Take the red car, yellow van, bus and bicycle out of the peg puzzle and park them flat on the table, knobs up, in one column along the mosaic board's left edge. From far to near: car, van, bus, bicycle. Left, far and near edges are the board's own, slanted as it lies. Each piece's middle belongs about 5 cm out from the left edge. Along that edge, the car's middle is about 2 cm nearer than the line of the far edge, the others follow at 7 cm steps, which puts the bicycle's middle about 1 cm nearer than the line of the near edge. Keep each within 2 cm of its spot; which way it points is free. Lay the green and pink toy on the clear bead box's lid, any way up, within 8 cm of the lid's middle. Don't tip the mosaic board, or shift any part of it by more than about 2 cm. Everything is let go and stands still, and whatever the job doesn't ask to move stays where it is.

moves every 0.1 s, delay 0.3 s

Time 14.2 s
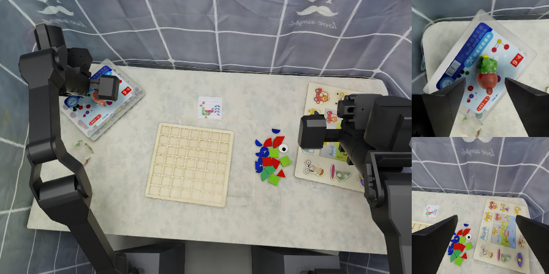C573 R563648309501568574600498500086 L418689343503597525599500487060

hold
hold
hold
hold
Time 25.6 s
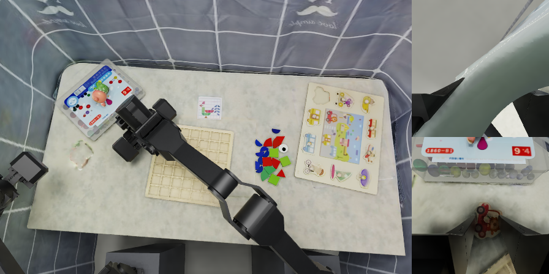C573 R445710323457581539567500574034 L388673274475594524568500574060

R500492500
R500485500
R500479500
R500480500
R500484500
R500492500
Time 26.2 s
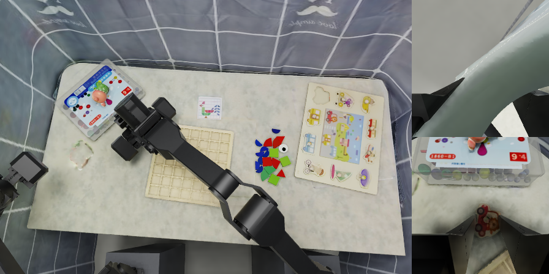C573 R445706323457581539567500574034 L388673274475594524568500574060

R500497500
hold
hold
hold
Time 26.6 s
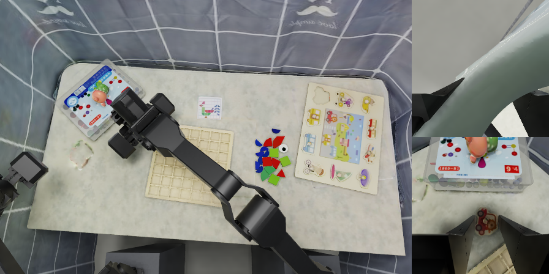C573 R445701324457581539567500574034 L388673274475594524568500574060

hold
R506500504500501500500
R524498516499505500500
R551498531499510499500
R577498540498516498500
R598498542498519498500
R614498537497522498500
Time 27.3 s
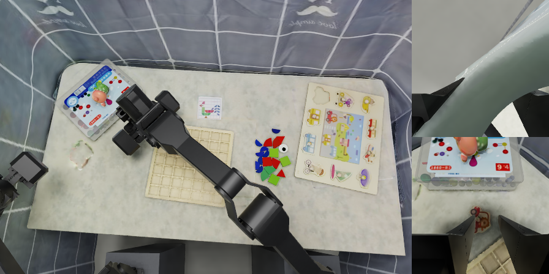C573 R451701327459582541571500571034 L388673274475594524568500574060

R627500528497524498500
R633502513496526498500
R630504498496526498500
R622506484496525499500
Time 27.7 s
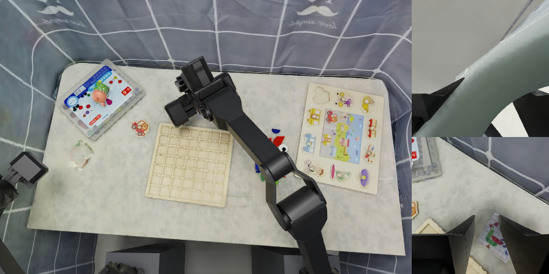C573 R492699343474584547588500548034 L388673274475594524568500574060

R609507473496523500500
R593507467496520500500
R573507466497517500500
R551506471498513500500
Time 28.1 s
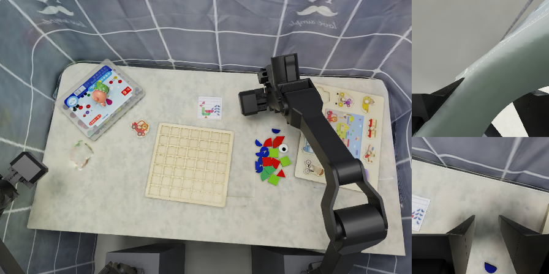C573 R543700342493587549599500515034 L388673274475594524568500574060

R530503482499508500500
R511501493
hold
hold
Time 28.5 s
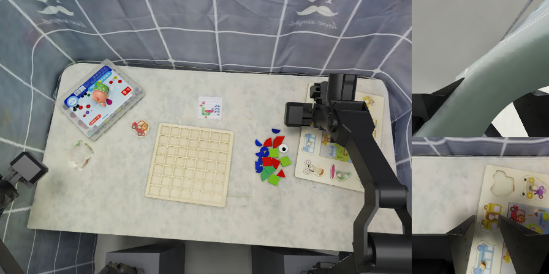C573 R570702330503589546600500492034 L388673274475594524568500574060

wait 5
R500503503
R500507504
R500510505
R500511504
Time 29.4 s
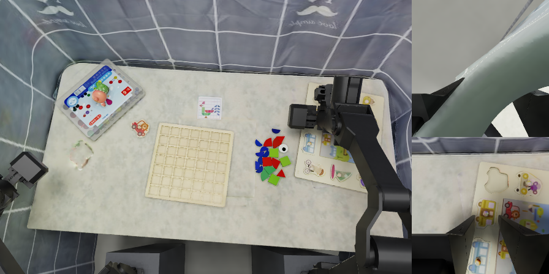C573 R571702329504589546600500491034 L388673274475594524568500574060

R500512503
R500511502
R500509501
R500507501
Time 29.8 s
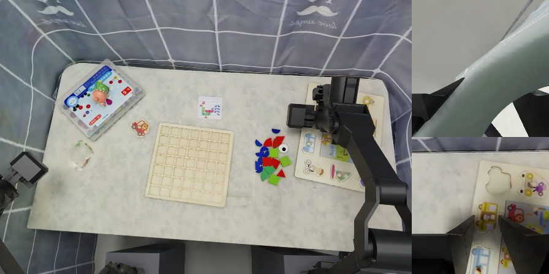C573 R571705330504589546600500491034 L388673274475594524568500574060

R500504500500500500466
R500502500500500500466
R500500500500500500481
R500500500500500500493
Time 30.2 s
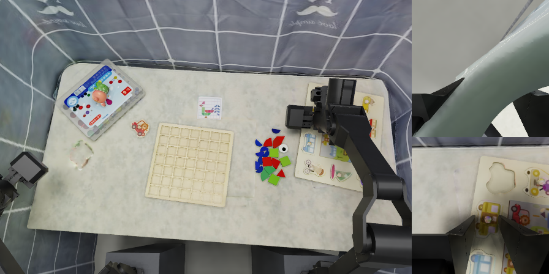C573 R571709331504589546600500491026 L388673274475594524568500574060

R500500500500500500493
R500500500500500500493
R500496500
R500492500
R500483500
R500477499
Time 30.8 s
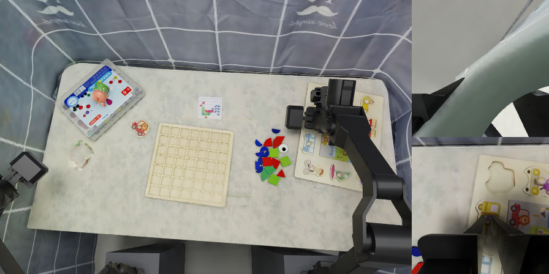C573 R571709331504589546600500491007 L388673274475594524568500574060

R500479499
R500484500
R500492500
R500497500
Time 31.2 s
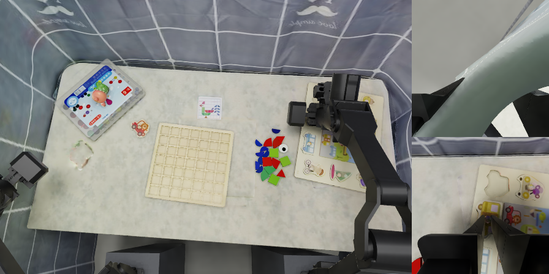C573 R571702331504589546600500491007 L388673274475594524568500574060

hold
hold
hold
hold
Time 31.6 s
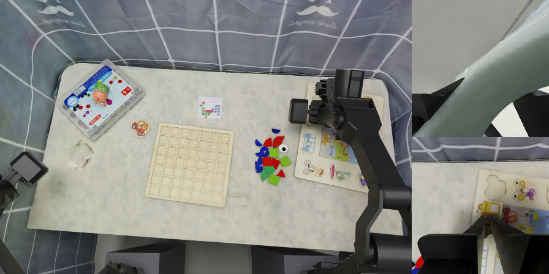C573 R571699331504589546600500491007 L388673274475594524568500574060

hold
R495500502500498500493
R481499508500495500493
R460499516500490500493
R438498522500485500493
R419498522500481500493
R402498517501478500493
R388499509501475500493
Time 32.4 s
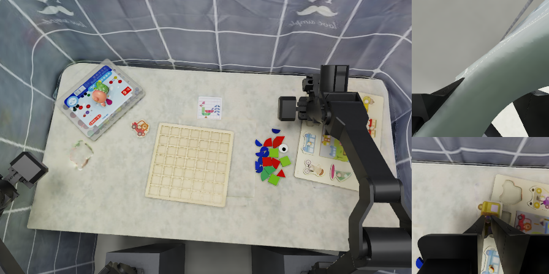C573 R560699335499589546600500501007 L388673274475594524568500574060

R378501497500474500493
R374501483500473500493
R376503469500474500493
R383505458500475500493
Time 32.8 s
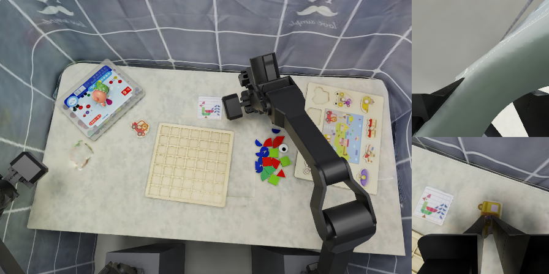C573 R526699341487589545596500528007 L388673274475594524568500574060

R393506450500477500493
R409506446500479500493
R427506449500483501493
R448505459500487501493
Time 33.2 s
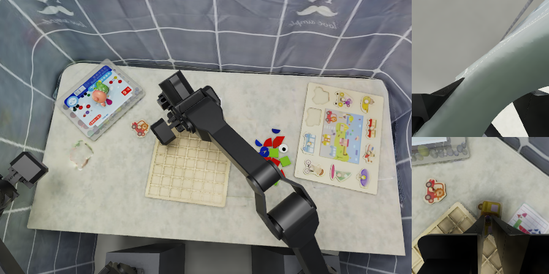C573 R471701326470589535577500564007 L388673274475594524568500574060

R470503475500493500493
R489501490
hold
hold
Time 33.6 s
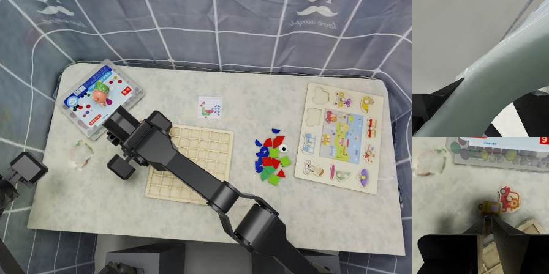C573 R444704308463589528561501580007 L388673274475594524568500574060

hold
hold
hold
R500504500
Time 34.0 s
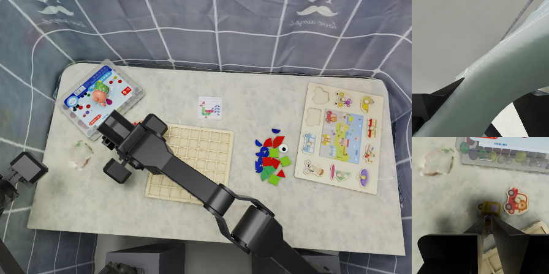C573 R443704307463589527560500580007 L388673274475594524568500574060

R500509501
R500513500
R500512500
R500508500
R500506500
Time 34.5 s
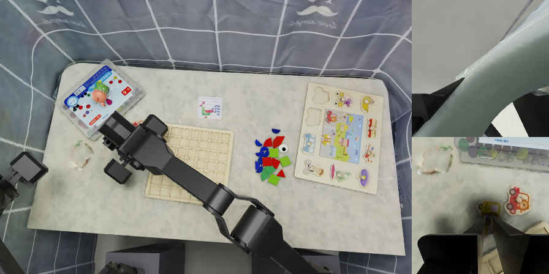C573 R443706307463589527560500580007 L388673274475594524568500574060

R500505500
R500504500500499500527
R500502500500499500527
R501501500500500500523
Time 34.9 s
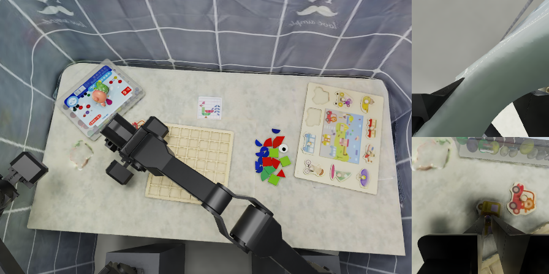C573 R443709307463589527560500580007 L388673274475594524568500574060

hold
hold
hold
hold
